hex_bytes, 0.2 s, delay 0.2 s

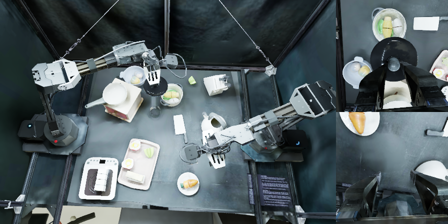R 193 911 217, 1 100 1, -25 -1 97, 58. L -41 849 533, 20 98 1, 18 -2 -98, 25. Camera 1040, 2 91 41, 100 -2 0

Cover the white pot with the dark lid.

8008008008008008001297F780188E80D8037EEB07
